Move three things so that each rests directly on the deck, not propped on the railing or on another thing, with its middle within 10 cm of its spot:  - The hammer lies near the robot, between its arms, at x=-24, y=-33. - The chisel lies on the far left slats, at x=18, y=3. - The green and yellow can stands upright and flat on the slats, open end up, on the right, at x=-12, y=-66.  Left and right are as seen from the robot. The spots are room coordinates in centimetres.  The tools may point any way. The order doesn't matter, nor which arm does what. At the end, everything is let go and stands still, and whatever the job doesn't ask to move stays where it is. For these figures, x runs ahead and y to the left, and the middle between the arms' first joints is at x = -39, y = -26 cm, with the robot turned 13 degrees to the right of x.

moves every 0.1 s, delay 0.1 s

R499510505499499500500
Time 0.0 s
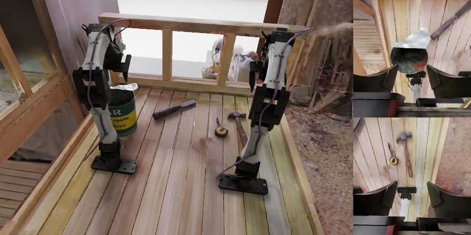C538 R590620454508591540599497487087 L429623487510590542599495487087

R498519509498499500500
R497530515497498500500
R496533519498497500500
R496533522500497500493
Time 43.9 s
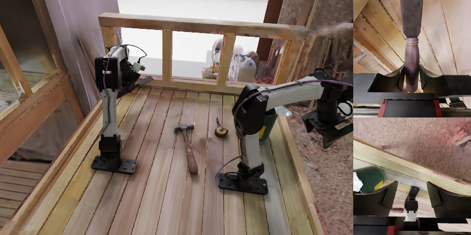C538 R632640402541591508523498403086 L430666533516596524577503436040

L465535507492500496490
L468541506493501496490
L477551503493502496490
L486554501493502495490
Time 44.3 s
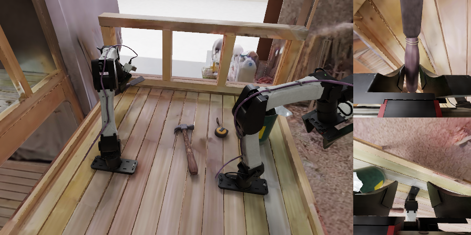C538 R632640402541591508523498403086 L418669536515596523579502439040

L493553501494503495490
L497554502495503495490
L498552502495502495490
L498550501496502495490
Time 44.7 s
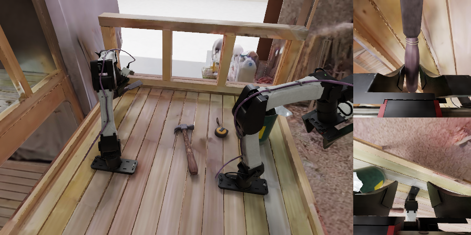C538 R632640402541591508523498403086 L415675536516596521579501438040

L498546501496501496490
L498544500496501496490
L498539500496501496490
L498540500496501496490
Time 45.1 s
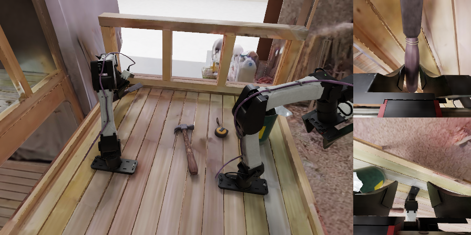C538 R632640402541591508523498403086 L415679536516596521578501438040

L498542498495501496490
L498544497494501496490
L498543496494501495490
L499540496494501495490
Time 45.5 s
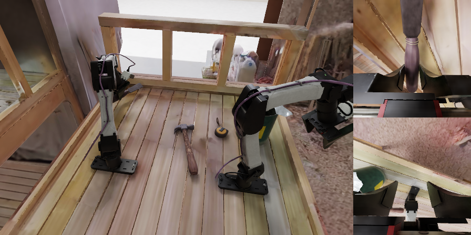C538 R632640402541591508523498403086 L414681537516596522578501438040

L499537495494501495490
L500535496495501496490
L501535496495501496490
L501535495495501496490
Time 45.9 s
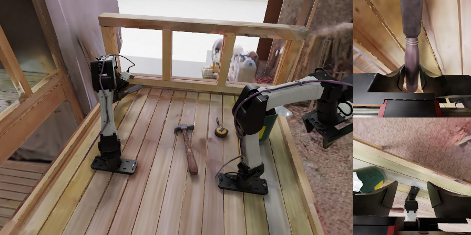C538 R632640402541591508523498403086 L414683537516596522578501438040

L500531495495501496490
L500520497496500497490
L500507500
L500505500
